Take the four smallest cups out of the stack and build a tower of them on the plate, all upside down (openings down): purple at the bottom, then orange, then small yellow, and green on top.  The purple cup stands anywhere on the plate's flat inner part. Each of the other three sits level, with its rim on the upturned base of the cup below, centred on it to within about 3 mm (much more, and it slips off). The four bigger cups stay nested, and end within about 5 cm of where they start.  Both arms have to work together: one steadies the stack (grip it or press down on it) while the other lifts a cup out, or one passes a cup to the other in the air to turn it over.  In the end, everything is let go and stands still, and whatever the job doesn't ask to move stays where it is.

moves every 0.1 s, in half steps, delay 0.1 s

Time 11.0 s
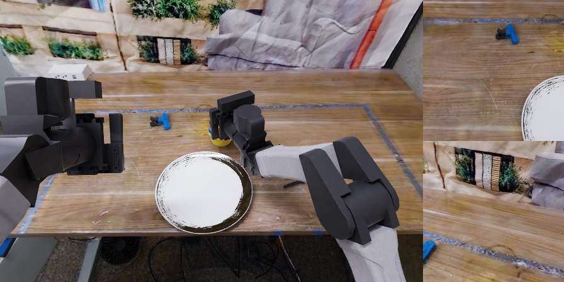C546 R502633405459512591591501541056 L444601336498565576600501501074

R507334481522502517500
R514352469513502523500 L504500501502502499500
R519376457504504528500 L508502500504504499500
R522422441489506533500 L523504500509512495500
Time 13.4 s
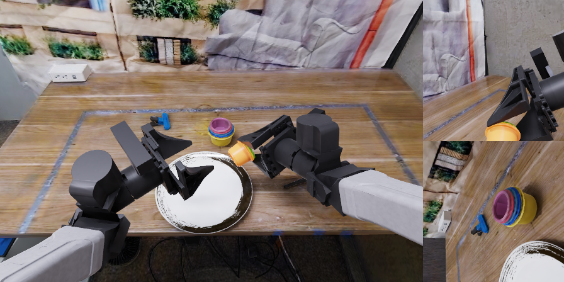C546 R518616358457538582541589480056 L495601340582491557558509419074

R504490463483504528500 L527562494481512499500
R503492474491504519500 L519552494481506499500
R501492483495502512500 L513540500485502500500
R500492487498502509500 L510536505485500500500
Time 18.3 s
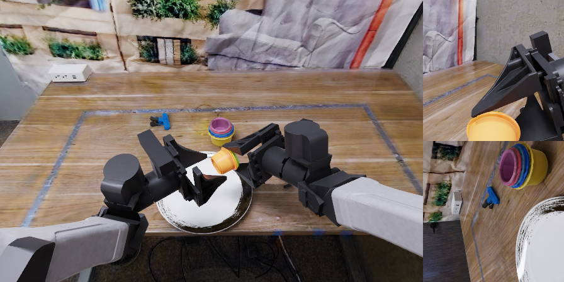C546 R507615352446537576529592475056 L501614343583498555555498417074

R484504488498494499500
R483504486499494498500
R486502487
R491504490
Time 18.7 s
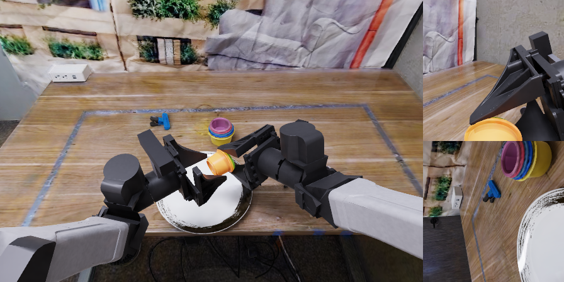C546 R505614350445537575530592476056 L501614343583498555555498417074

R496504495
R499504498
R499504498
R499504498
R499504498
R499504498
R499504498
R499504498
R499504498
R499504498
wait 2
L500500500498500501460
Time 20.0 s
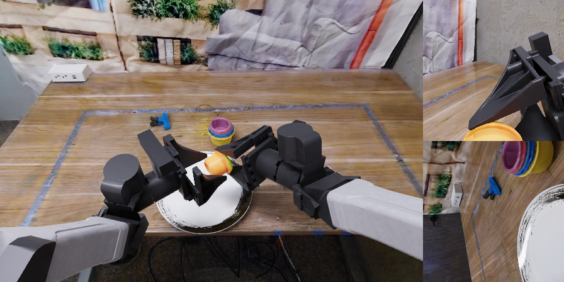C546 R503615349444537574530592476056 L501614343583498555555498417074

L500500500498500501460
L500500500500500500469
L503498497500502500482
L503500497500502500483
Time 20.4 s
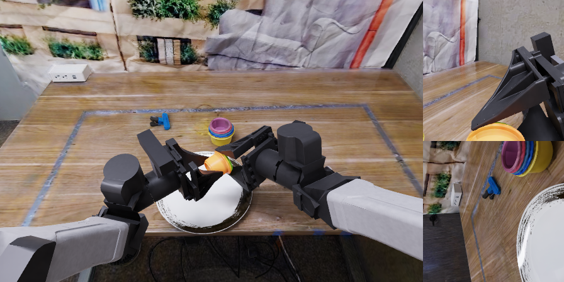C546 R503615349444537574530592476056 L501614344583498556556498417045

L503500497500502500483
L503500497
L503500497
L501500498
L503500497
L503500497
L501500498
hold
L501500498
L501500498
L501500498
L501500498
L501500498
hold
R502502499498500501518 L501500498
R502502499498500501518
R500500500500500500511
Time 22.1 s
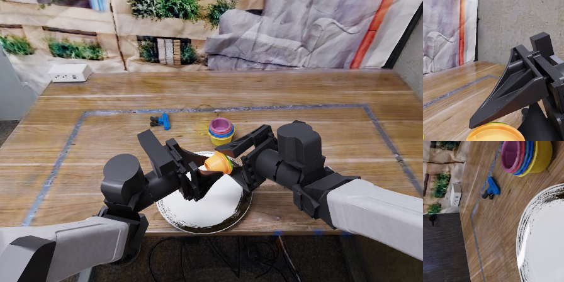C546 R504615349444538574530592476069 L501614343583498555555498417045

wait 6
R502500499
R510500505499502502500 L498500499
R517500509498504501500 L495500497
R533500521500508500500 L479504494
R547500532501510498500 L465506487498496501490
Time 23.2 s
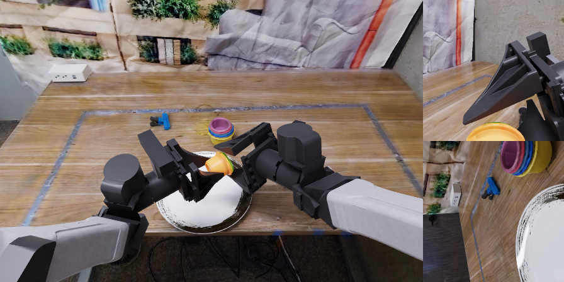C546 R504615350445538574531592476074 L501614343584498554554499416045

R549502540505510490500 L441516482496490501490
R543502541510506485500 L420522478496486501490
R529502535510502485500 L431514479498488501490
R523508535511498480500 L432512481501488502490
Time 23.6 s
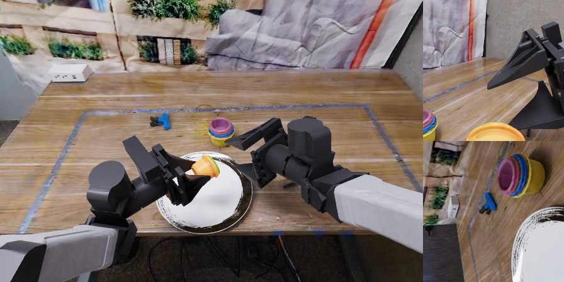C546 R510615354449538578533592477074 L492617343580499560560497420045

R521516536509496474500 L428514482501488502490
R519520536512494469500 L416518485501484502490
R517514530510496476500 L441514484501490502490
R520514532512496476500 L443516483499490502490
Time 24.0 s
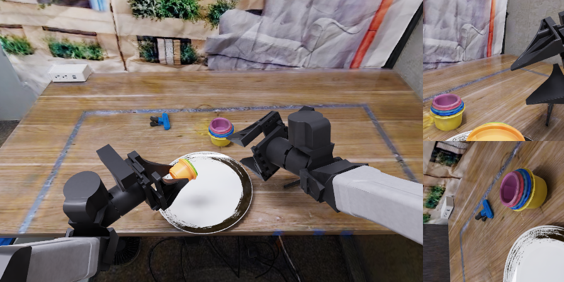C546 R512615358451539578544588484074 L480620343573500568568497427045

R520516534511496474500 L434516482501488504490
R522518539512496469500 L418520484501482504490
R518516532510498476500 L439514485501488504490
R520516534512496476500 L441516484499488504490
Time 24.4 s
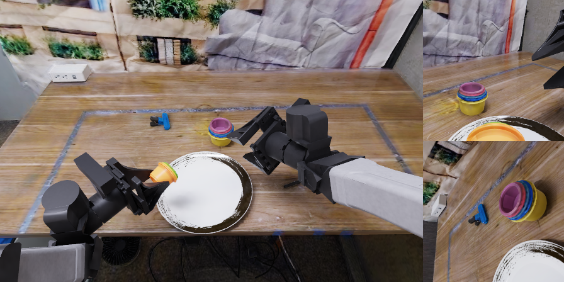C546 R513616361453540579555583491074 L468623343566501575575496434045

R521518536511496474500 L435520484499488504490
R522518539514496469500 L420526484500484506490
R520516532509498474500 L444524485499488504490
R520518532511496474500 L444532485497488505490
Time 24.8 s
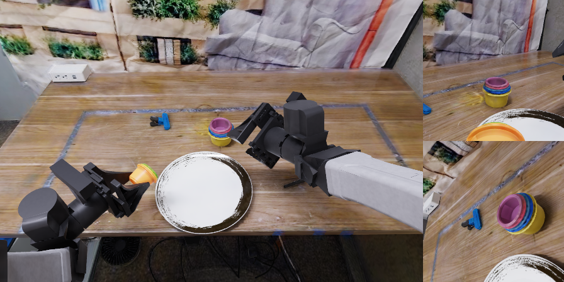C546 R514617365455541580565576498074 L456624343559501581581497441045

R521518536510496472500 L437536483495488504490
R522520539512494469500 L420538484495484504490
R520518534509496474500 L444530485497488503490
R523520535512496471500 L448534486497490503490
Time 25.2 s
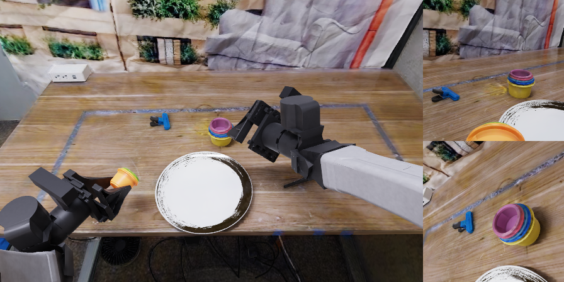C546 R515618368457541580574567505074 L444628343550503586586497450045

R525522541513494467500 L442540488495488504490
R524522539513496467500 L442540488493488504490
R525522543516494462500 L458544492493492506490
R526522546519492457500 L474550497494498508490
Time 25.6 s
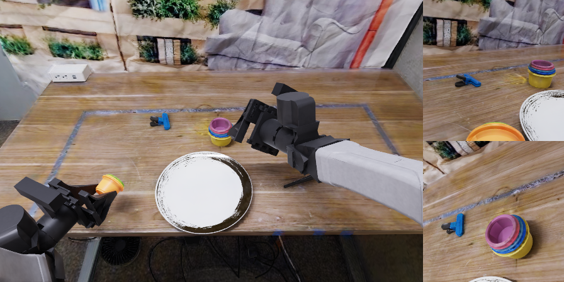C546 R517619372460541582583555513074 L435633342543506590590496457045

R519522549520488455500 L492554500494502508490
R513522544518488455500 L502542501497506509490
R510520535514490463500 L505524503501506510490
R503518530515488464500 L506516505502506508490
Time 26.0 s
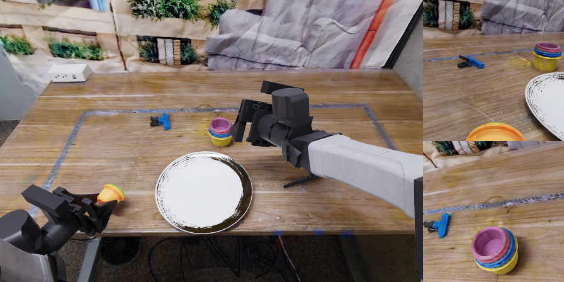C546 R519621378463541583591536523074 L433642341543512590590494457045

R493518525513486465500 L507510504502506508490
R486520523511486467500 L507508504502504506490
R488518516508490477500 L504502505502504506490
R492518515506490477500 L501502504
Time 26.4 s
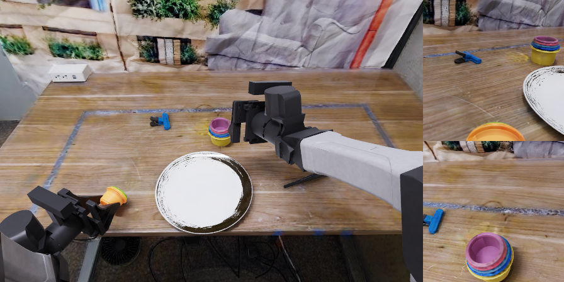C546 R517622381464541584593519531074 L434644341544513589590496456045

R492518517506492477500 L499498504
R489518520506490477500
R490520515504490478500
R491520513503492480500
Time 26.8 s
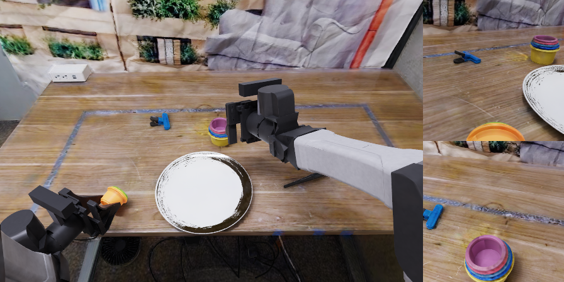C546 R515622382463541583593509536074 L435644342545513589590497456045

R497518511502496487500
R497516511502498491500
R498516509
R498516509
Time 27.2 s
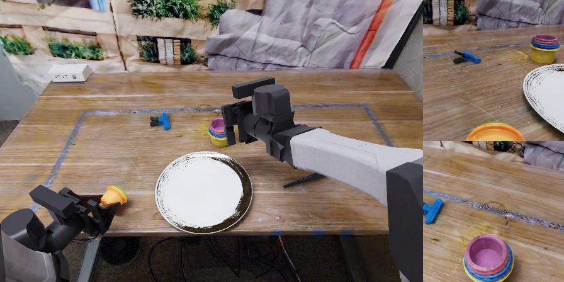C546 R515622383464542583592502539074 L434645342545513588589497455045

R498516509
R498516507
R496516507
R498514507
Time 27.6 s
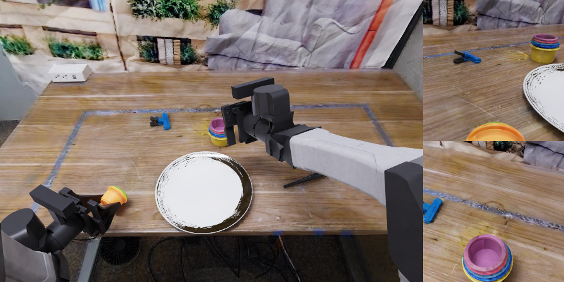C546 R515623383464543583592502539074 L434645342545513588589498455045

R497510505
R497506505
R497506505
R497506505
R497506505
R497506505
R499506504
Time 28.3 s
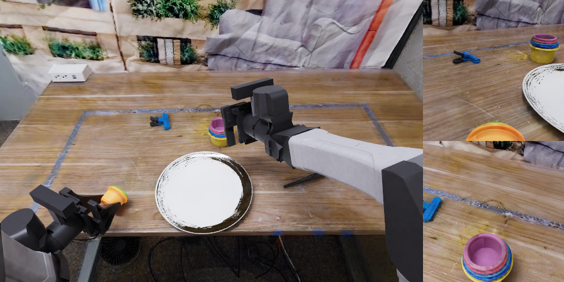C546 R515624383464543583592501539074 L435645342545513588589498455045

R499506502
hold
hold
hold
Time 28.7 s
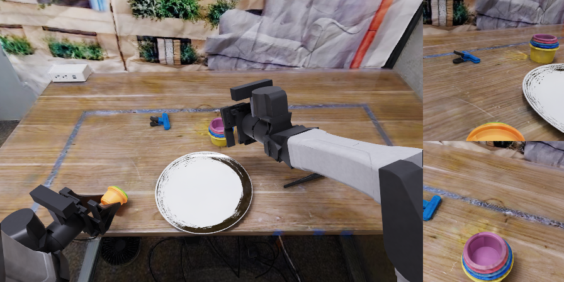C546 R515625384464543583592501539074 L435645342545513588589498455045

L500502500
L500504500
L500512500499500502490
L502520499497500503490
L502524501491500505490
L501530502483498507490
L498518507475496516490
L497508509469496524490
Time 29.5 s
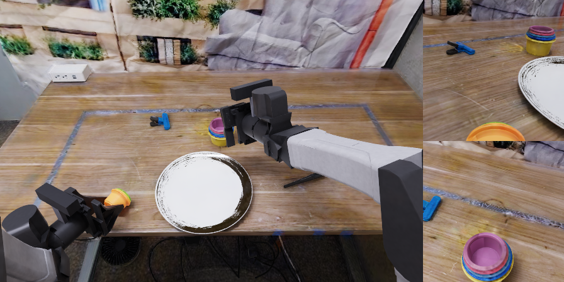C546 R515625384464543583592501539074 L436647342547520586588494453045

L495508510465496531490
L489510512466496535490
L481510514466494539490
L480510516464494540490
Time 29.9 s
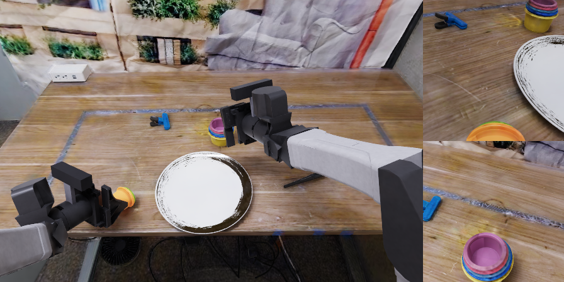C546 R515624384464543583592501539074 L439646342547543577587491452045

L478510517464492540490
L474508518464492540490
R491506513505500503500 L473508521461492539490
R483512526512498505500 L473512522461494537490
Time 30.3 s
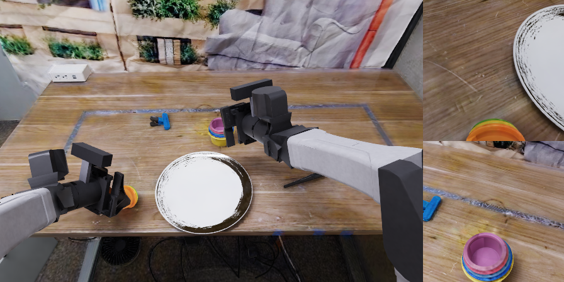C546 R514624384464542583592501539074 L440645343540566563587493452045

R473526541517498509500 L475518520460494535490
R467538545517498509500 L475522516464494534490
R471540538512498507500 L475522514471494529490
R476538530510498505500 L476522511472494527490
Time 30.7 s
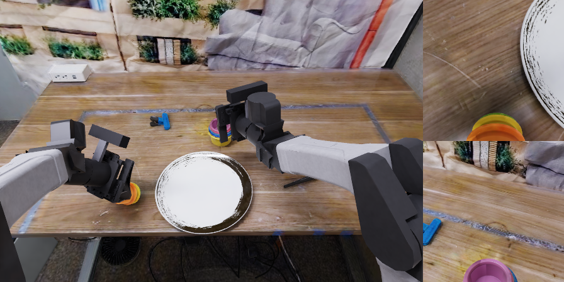C546 R510627392461529587592501540074 L440644345530583548588495453045

R481524528510498505500 L478524509471494523490
R485514527510498505500 L482524509475496522490
R488514522507498504500 L481524508478496519490
R491512513 L483522505484496515490
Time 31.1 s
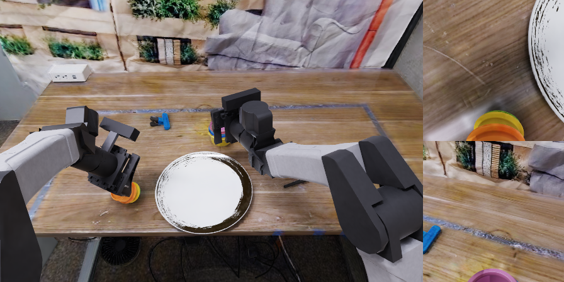C546 R506631397460522589591501541074 L440644347523590537588497453045

R495514510502498501500 L485524505478496517490
R492512509 L487524506470496519490
R493512511502498501500 L490526509468496520490
R495510506 L489528512466494525490
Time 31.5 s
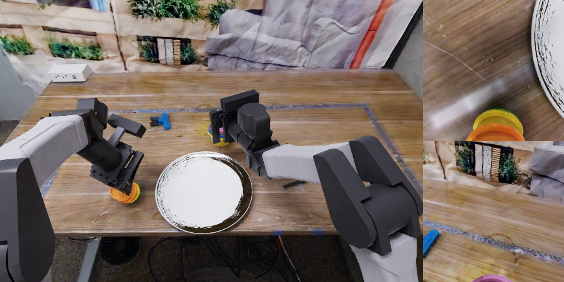C546 R505632400460519590591501541074 L440643347517595525588497452045

R496508501 L487528512460494528490
R498504499 L487528512466494527490
L485530513475494522490
L483526505486492517490
